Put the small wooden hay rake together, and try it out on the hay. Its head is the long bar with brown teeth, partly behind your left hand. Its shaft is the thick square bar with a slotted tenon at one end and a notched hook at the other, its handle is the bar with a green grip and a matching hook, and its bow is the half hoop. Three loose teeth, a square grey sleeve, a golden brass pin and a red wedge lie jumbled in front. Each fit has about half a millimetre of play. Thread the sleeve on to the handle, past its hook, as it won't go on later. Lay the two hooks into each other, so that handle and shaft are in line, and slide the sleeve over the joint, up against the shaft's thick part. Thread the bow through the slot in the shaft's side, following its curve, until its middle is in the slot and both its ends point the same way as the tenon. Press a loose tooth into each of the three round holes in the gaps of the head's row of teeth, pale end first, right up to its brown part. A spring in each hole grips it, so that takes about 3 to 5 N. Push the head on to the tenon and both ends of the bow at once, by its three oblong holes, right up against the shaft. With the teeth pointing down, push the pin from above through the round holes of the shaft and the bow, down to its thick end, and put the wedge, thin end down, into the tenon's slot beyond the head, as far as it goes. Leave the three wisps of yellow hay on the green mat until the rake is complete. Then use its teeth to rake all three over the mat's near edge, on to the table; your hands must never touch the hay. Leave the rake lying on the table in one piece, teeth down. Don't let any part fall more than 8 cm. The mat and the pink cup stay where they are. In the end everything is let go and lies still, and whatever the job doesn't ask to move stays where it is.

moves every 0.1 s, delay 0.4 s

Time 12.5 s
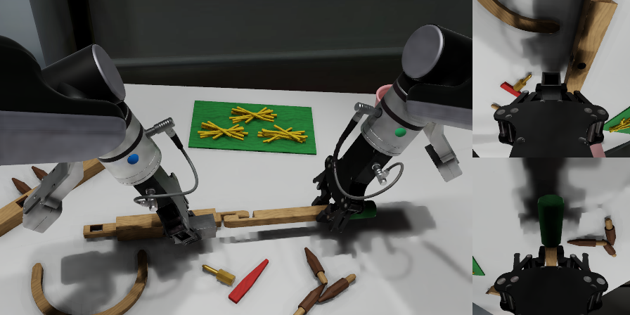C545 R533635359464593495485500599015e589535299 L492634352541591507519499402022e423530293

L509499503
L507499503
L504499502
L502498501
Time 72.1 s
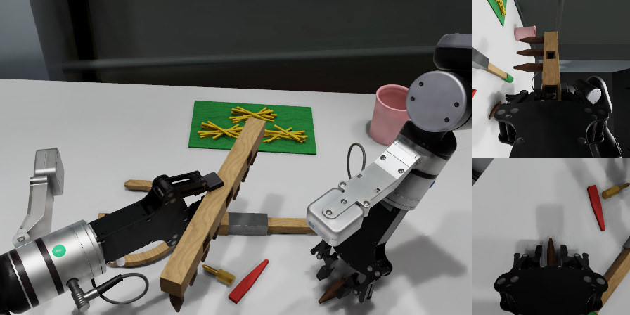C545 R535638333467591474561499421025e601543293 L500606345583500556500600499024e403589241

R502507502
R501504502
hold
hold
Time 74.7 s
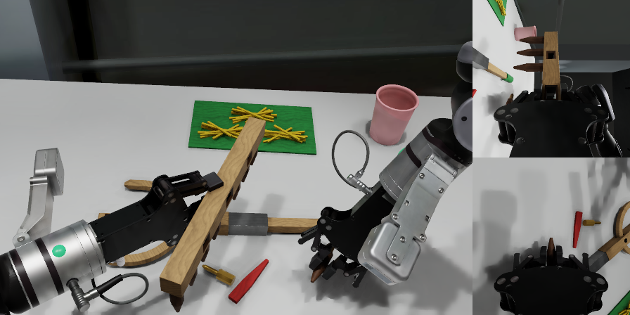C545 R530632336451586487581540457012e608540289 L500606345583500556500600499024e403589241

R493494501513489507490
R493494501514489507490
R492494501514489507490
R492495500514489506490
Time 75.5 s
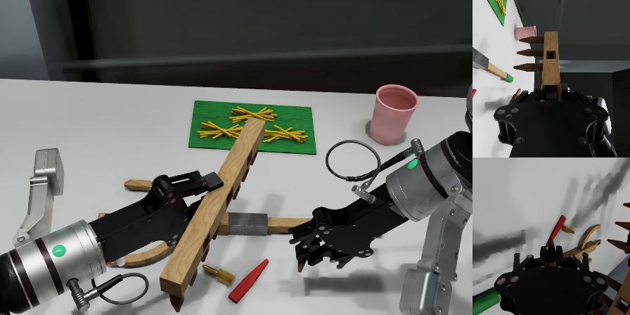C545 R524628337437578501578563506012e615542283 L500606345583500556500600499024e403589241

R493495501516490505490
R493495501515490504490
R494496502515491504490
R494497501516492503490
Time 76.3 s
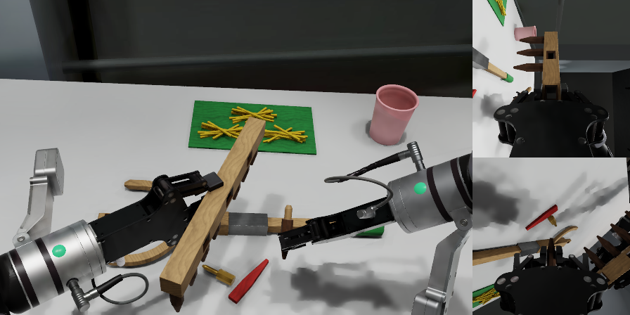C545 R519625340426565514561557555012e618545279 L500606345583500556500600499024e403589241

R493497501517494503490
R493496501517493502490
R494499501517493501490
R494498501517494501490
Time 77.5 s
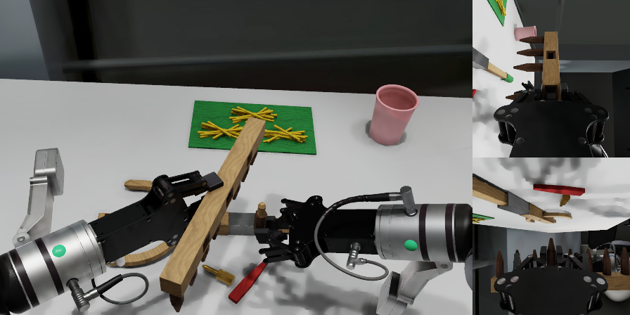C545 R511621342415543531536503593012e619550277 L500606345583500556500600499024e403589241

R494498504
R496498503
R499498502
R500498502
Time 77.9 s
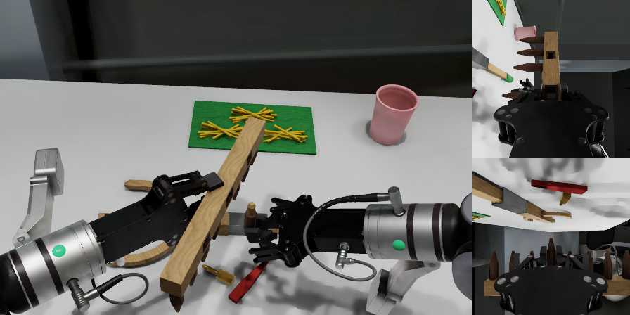C545 R508622343415543531535501594012e617551279 L500606345583500556500600499024e403589241

R500498502
R500498502
R500498502
hold
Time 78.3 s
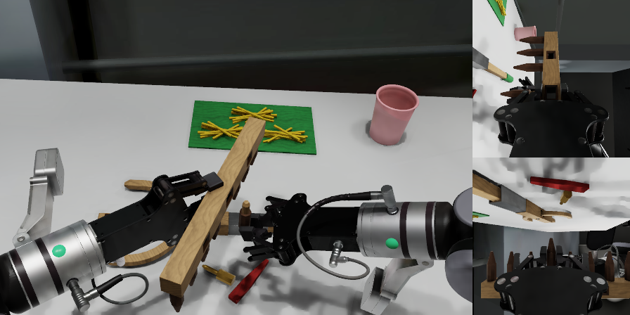C545 R507622343415543531535501594012e616551280 L500606345583500556500600499024e403589241

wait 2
R492500503
R485501505
R484500504499499500490
R489501503
R494498502
R497496501
R499493501
R499491500
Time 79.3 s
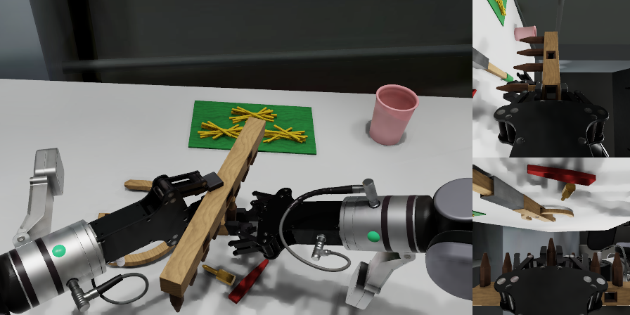C545 R502622345415543531535501594012e613552282 L500606345583500556500600499024e403589241

R499490500
R499489500
R500489500
R500489500
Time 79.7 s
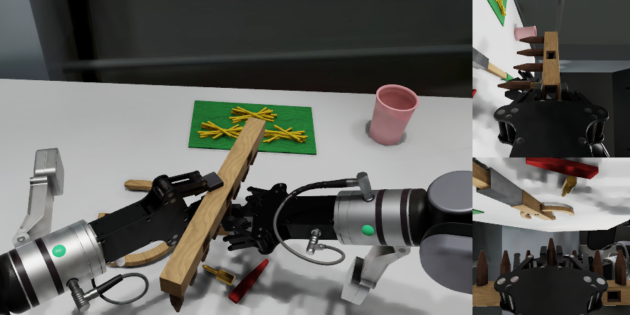C545 R501620346415543531535502594012e613552283 L500606345583500556500600499024e403589241

R499491500
R499494501
R499497500
R499497500
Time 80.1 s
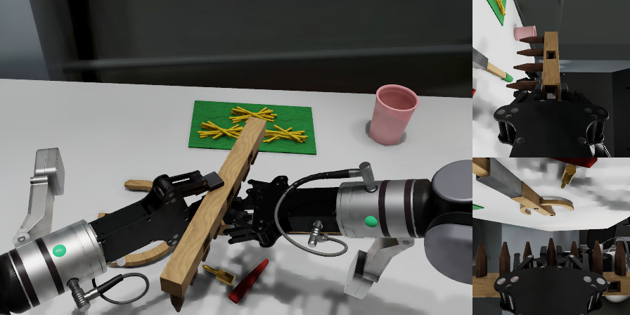C545 R501617345415543530535502594012e614550282 L500605345583500556500600500024e403589241

R499497500
R499497500
R499498500
R499498501
R499498501
R499498500
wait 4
R500499500500500500519
R500499500500500500519
R500500500500500500516
R501505499 L502498498
R501505499 L502498498
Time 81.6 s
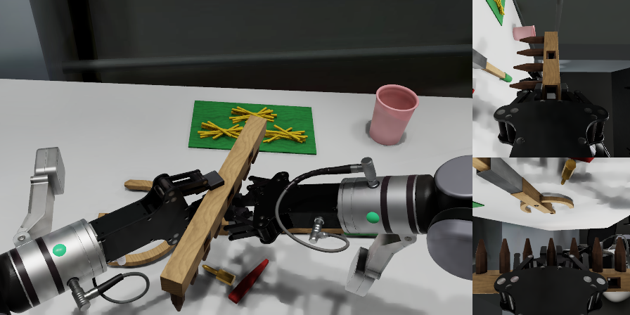C545 R501615345415543531535502594014e614549282 L500605345583500556500600500024e403589241

R501504499 L502498499
R501503499 L502498499
R512498495 L501498499
R522492492499500499500 L501498499
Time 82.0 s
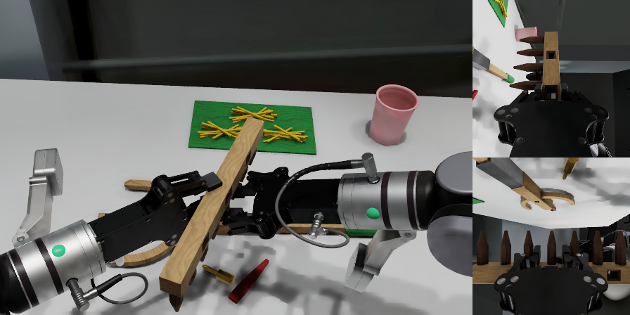C545 R501614346415542531535501594030e615549282 L499606345583501556499600499024e403589241

R520493495493503500500 L497499502501499500490
R510496499489505502500 L492501504500498500490
R502499502486506503500 L485504507500497500490
R499502505484507503500 L479505510500496500490
R497503505483507503500 L476506511500495501490
R497503504483507503500 L476506511500495500490
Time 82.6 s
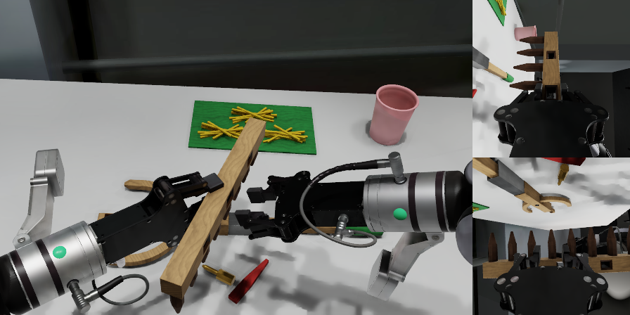C545 R506613343415544530537508593030e618547279 L500606345583500556500600500024e403589241

R498503505483508503500 L476506511500495500490e500501495
R498504505483508503500 L476507511500496500490
R498505505483508502500 L477506511500496500490
R498505505483508502500 L478506511500496500490
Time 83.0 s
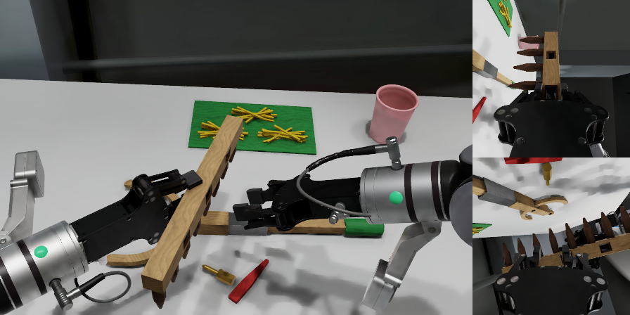C545 R506613345416547527544531584030e617548280 L493608348580500560500600500024e402588240

R498504505484508502500 L477505511500496501490
R499505506484509502500 L476505511500495501490
R498504505483509502500 L476504511500495500490
R498505505483509502500 L476505511500496500490
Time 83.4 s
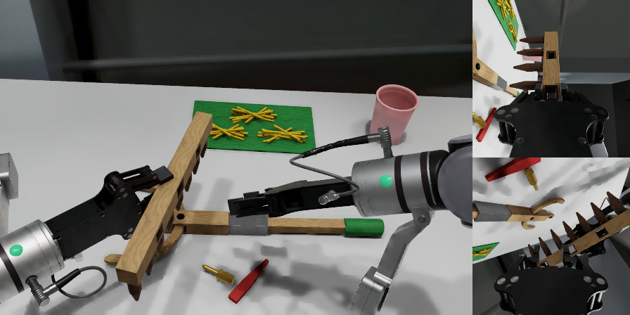C545 R505614346417550524551553568030e615549281 L484610351577500564500600500024e401588239

R498505505484508502500 L476506510500496500490
R498505505483508502500 L476504511501495500490e503503498
R498505505483509501500e494509502 L476504511501495500490e503504499
R498505505484509501500e494509502 L477505511500496500490
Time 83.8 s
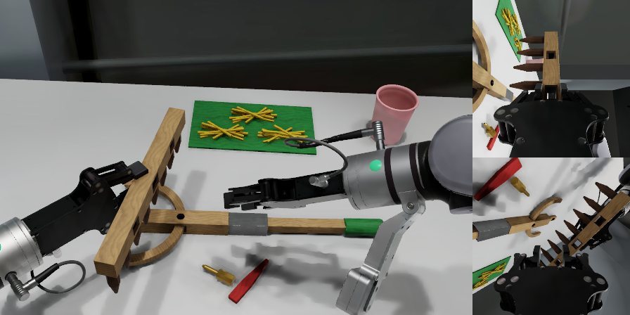C545 R503616348418552522556569546030e613550283 L476613355574501568499600499024e401587239

R498505504484509502500 L478506511500496500490
R498505505483510501500 L477504511500496500490
R498505505483510500500 L477504511500496500490
R498505504484509501500 L477503511501496500490
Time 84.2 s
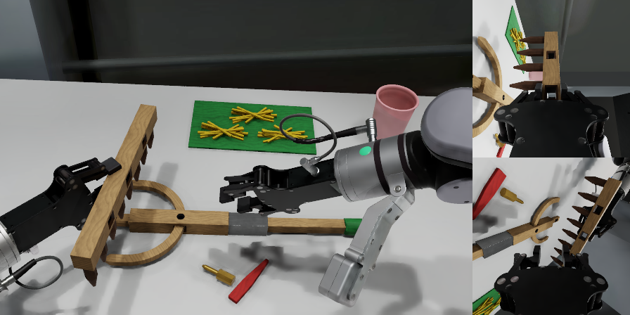C545 R502617349419555519558579520030e610553284 L468615358570501571499600500024e401587238

R498505504484509501500 L477503512501495500490
R498506504484510500500 L479503511500496500490
R498506505484510500500 L487501507
R498506505484510500500 L493498504
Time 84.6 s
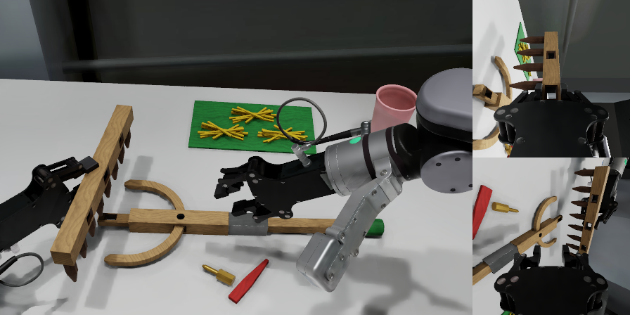C545 R501619351420558516558581492030e607554286 L460618362567501575499600499024e401587239

R499506505484510500500 L498497502
R498505504485510500500 L498497502
R498506505485510500500 L497498502
R497506504484510500500 L497498502
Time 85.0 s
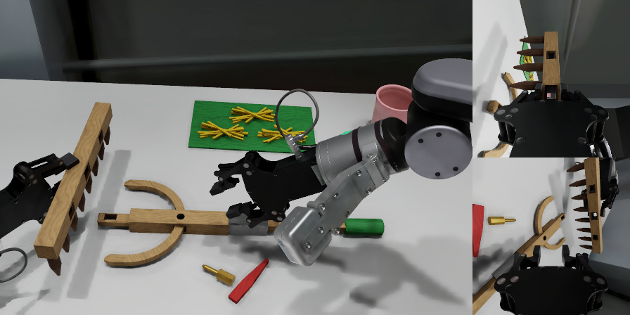C545 R500621353422561513553576462030e604556288 L454619364564502577499600499024e401587240

R498507505484511500500 L498498502
R498506505484511500500e491509501
R498506504484511499500
R497505504485511500500
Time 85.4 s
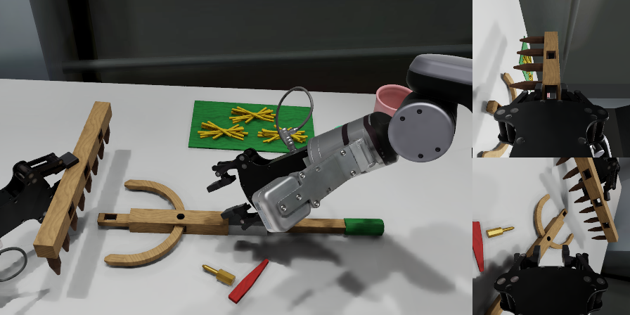C545 R499623354423563511546566441030e601557289 L454619365564501577499600499024e401587240

R498506504485511499500
R498507504484511499500
R497506504485511499500
R498506504485511499500
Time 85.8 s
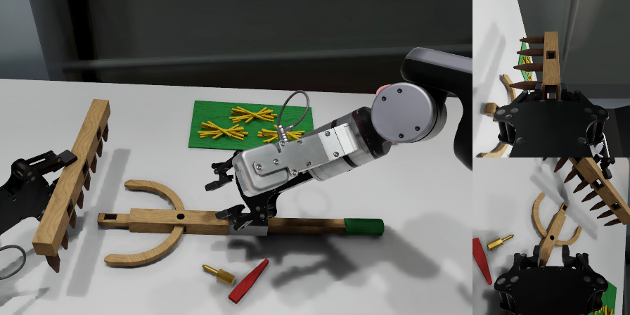C545 R497625356425566508536550421030e596560291 L453618365564501577499600500024e401587240

R498506504485512499500
R498506504485512499500
R497507503485511498500
R497507504485512498500
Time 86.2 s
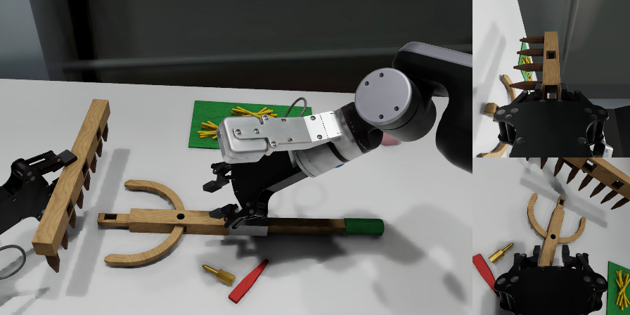C545 R496628357427568505522530407030e592561292 L453618365563501577499600500024e401587240

R498507504490508499500
R500507502496503500500
R501508500498502500500
R500508500498502500500
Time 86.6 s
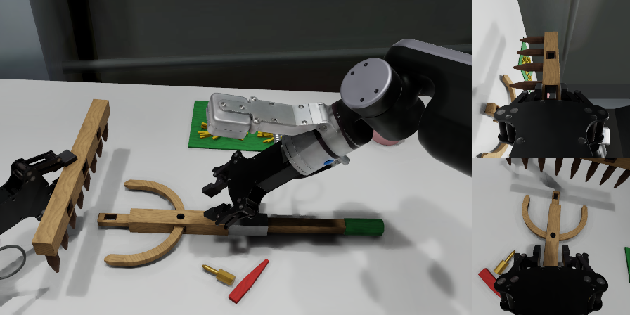C545 R495630358429570502506509401030e587562293 L453618365563501577499600500024e401587240

R500508501498502500500
R500506500
R501503500
hold
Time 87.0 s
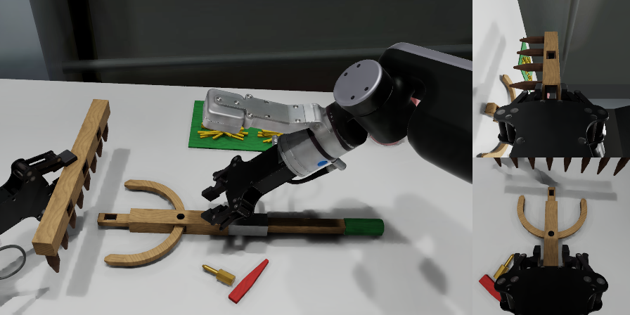C545 R495633359430571501500502400030e584563294 L453618365563501577499600500024e401587240

hold
hold
hold
R500506499499500500507
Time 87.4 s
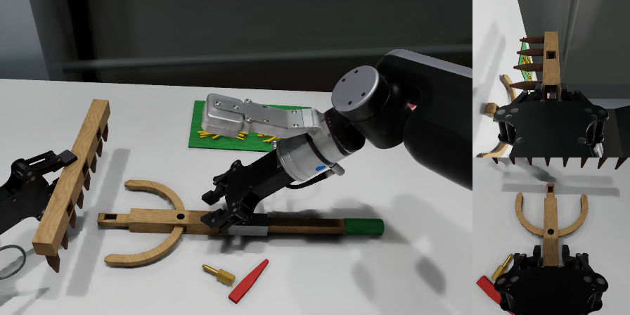C545 R495635359430571501499501400030e583564294 L453618365563501577499600500024e401587240

R500510499499500500507
R500511499499500500505
R501508499
R501507499
R501508499
R501509499
R501510500
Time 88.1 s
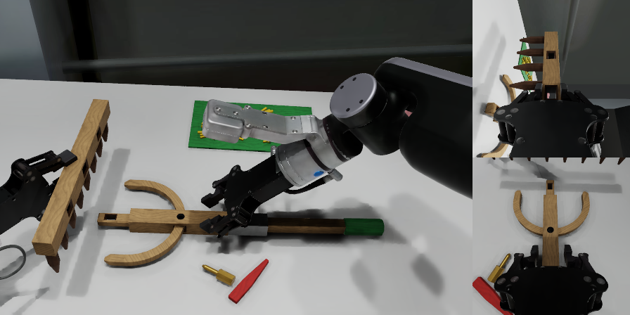C545 R495638359429571501499500400036e581565294 L453618365563501577499600500024e401587240

R501506500
R501503499
hold
hold
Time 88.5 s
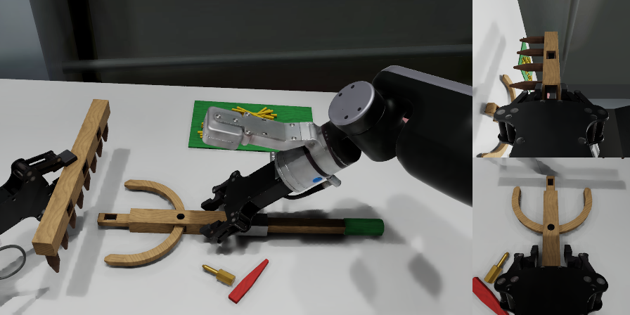C545 R495640359429571501499500400036e580566293 L453618365563501577499600500024e401587240

R501502500
R501502500
hold
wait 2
R500500500500499500464
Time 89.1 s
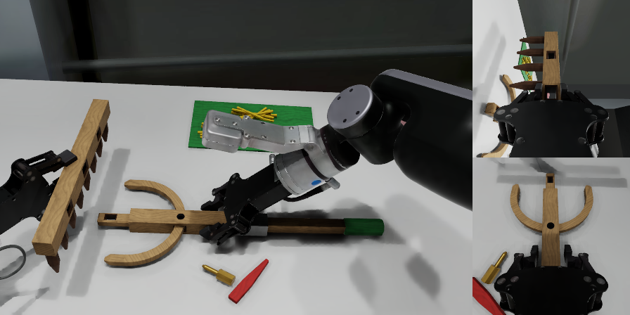C545 R495641359429571501499500400036e579566293 L453618365563501577499600500024e401587240

R500500500500500500464
R501499501500500500475
R501499501500500500477
R500499500500500500477
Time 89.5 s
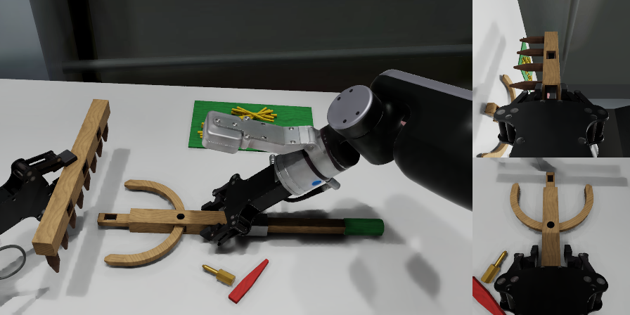C545 R495642359429571500499499400031e579566293 L453618365563501577499600500024e401587240

R500499501500500500477
R505490501500501500490 L506502499
R509480501 L512504499
R514472502501502501490 L517505498
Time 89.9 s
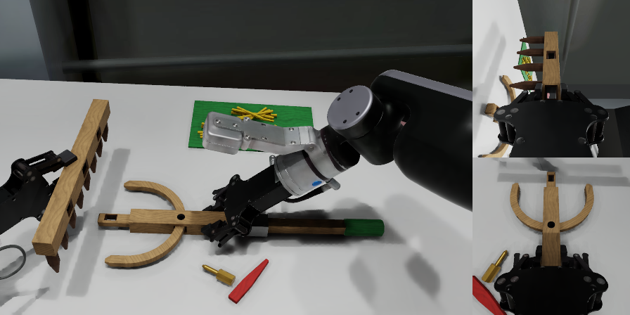C545 R495642359430571500499499400024e580566293 L453618365563501577499600500024e401587240

R514471501 L517506497
R510481500501501501490 L512504498
R506483500500501501490 L510504498
R507483500 L510504498
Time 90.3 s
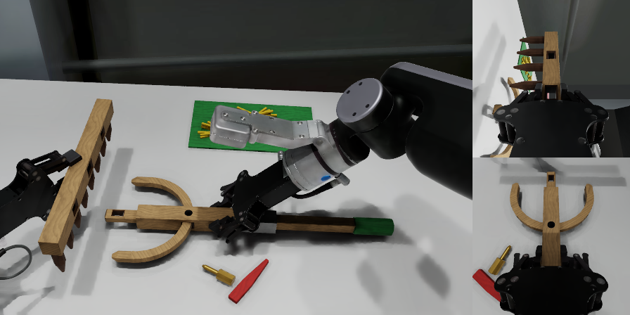C545 R498638359430572501498499400024e584565293 L455619365563501578499600500024e402588241

R509482501501501500490 L511504497
R505487501 L509503498
R502489500 L508503498
R503490500500501501490 L507503498
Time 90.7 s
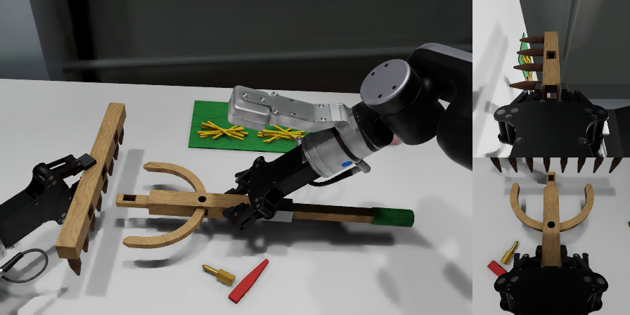C545 R503631359430571502496499400024e591562292 L459620365563501578499600500024e404589241

R504490501 L507503498
R503490501 L507503498
R502490501 L507503498
R503490500 L507503498
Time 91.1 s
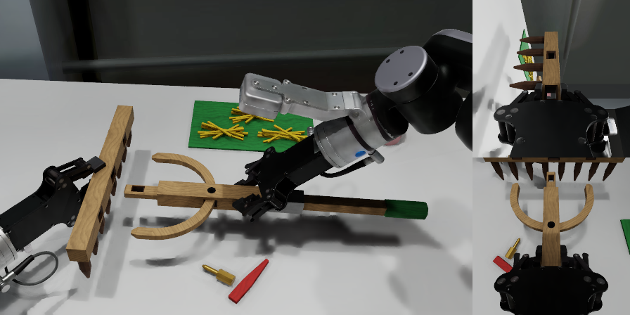C545 R505627359430572503495499400024e594561291 L462621365563501578499600500024e405590241

R502492500 L505502498
R500494501 L504502498
R498496500 L502501498
R498497500 L502502498
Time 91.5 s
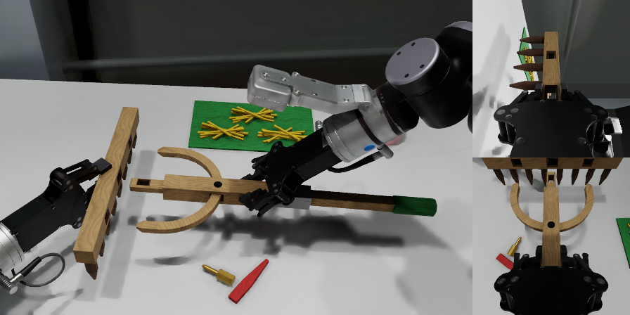C545 R507625359430572504494499400024e596560291 L464622365563501578499600500024e405591241

R498497500 L502502498
R499497501 L501501499
R499498500
hold
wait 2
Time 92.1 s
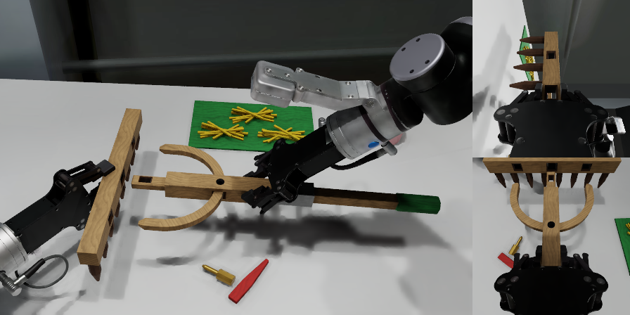C545 R508623359430571504494499400024e597559290 L465622365563501577499600500024e406591241

hold
L502501499
L505501498501500501490
L506501498
L506500498
L505500499
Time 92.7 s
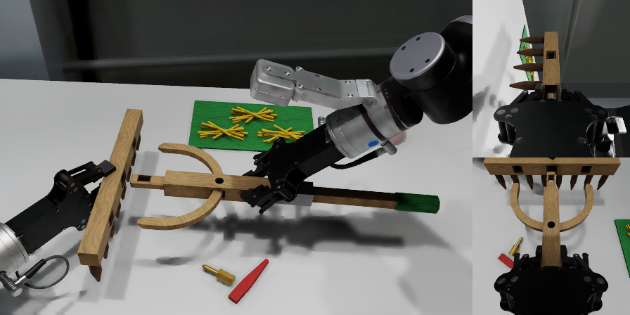C545 R507623359430571504494499400024e597559290 L465622364563501577499600500024e406591241

L506500500
L506500500
L506500500
L506500500
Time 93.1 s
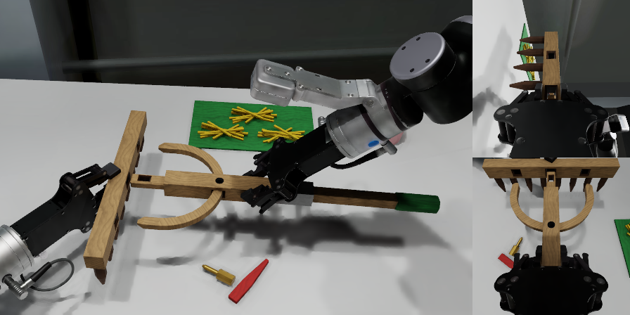C545 R507623359430571504494499400024e597559290 L467622364563501577498600501024e406591240

L508500499
L510500498
L511500498
L511500499
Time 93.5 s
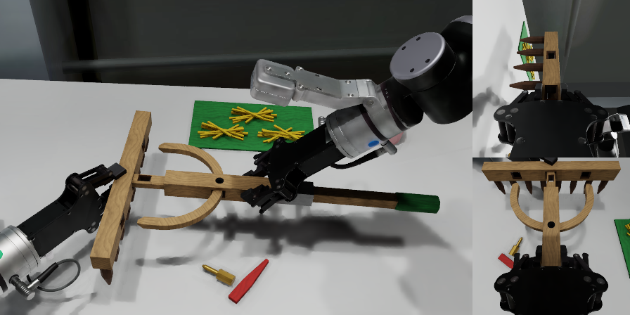C545 R508623359430571504494499400024e597559290 L468622364563501577498600501024e407592241

L511501499
L510501499
L510500499
L511500498
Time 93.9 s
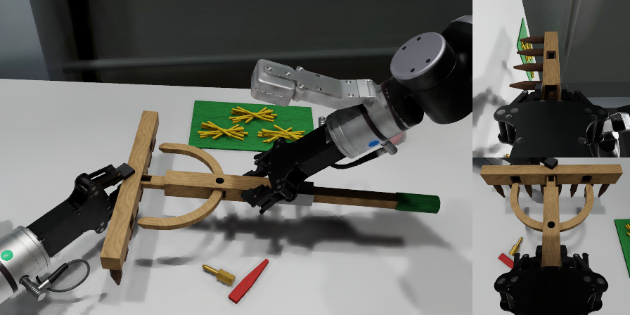C545 R508623359430571504494499400024e597559290 L472622364563501578498600501024e408593241

L512500498
L512500498
L513500497
R498499499 L514500496
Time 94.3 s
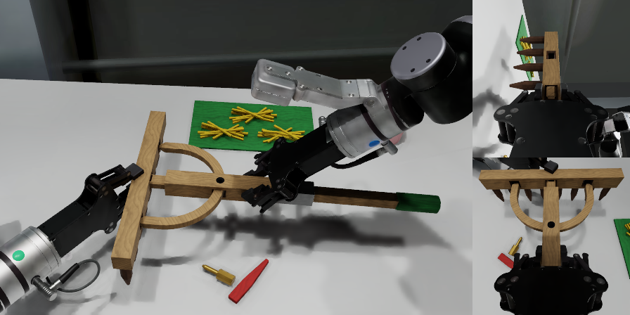C545 R508623359430571504494499400024e597559290 L474622364563501578498600501024e409593241

R498499499 L515499496
R497499499 L514499496
R497498498 L513499495
R496498498 L512499495
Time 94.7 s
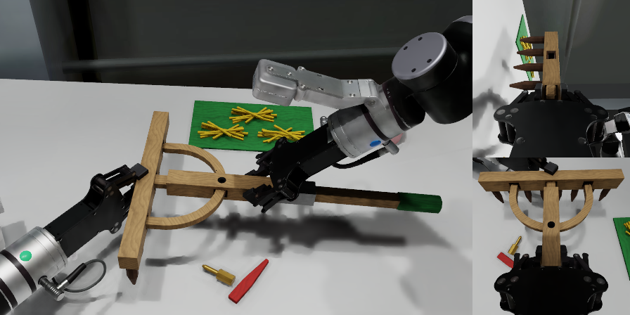C545 R508623359430571504493500400024e598559290 L475623364562501579497600501024e410594241

R496498498 L512498495
R496498498 L512498495
R496498498 L512498495
R496498498 L512498495
R496498498 L512498495
R496498498 L512498495
R496498498 L512498495
R496498498 L512498495
R496498498 L512498495
R496498498 L512498495
R496498498 L508498496
R496498498 L505498496500502499490
R496498498 L504499496
R496498498 L501498497500501500490
R496498499 L499498498
R497499499 L498499499500500500490
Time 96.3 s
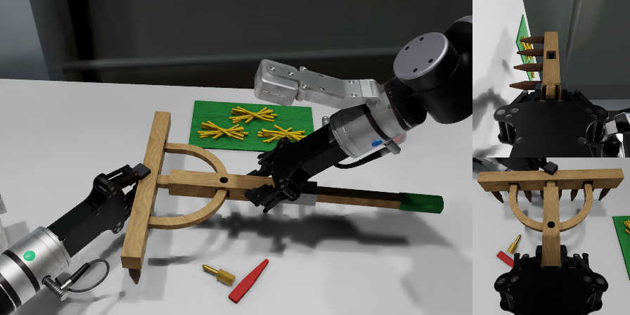C545 R509623359430572504493499400024e598559290 L476623364561501579497600500024e410594241

hold
hold
hold
hold
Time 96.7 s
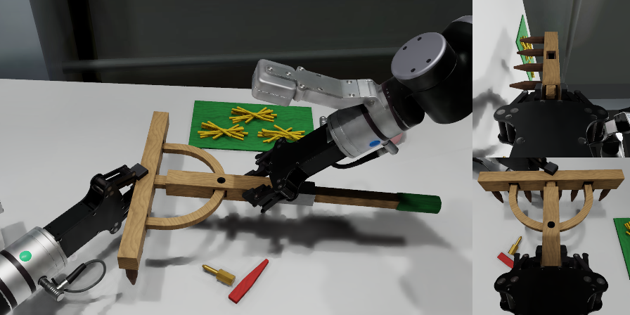C545 R508623359430571504494500400024e597559290 L475622364562502579497600500024e409594240

hold
L500500500500502499490
L501500500
R502500501 L501501501
R502500501 L504501501
L507501500
L507501499
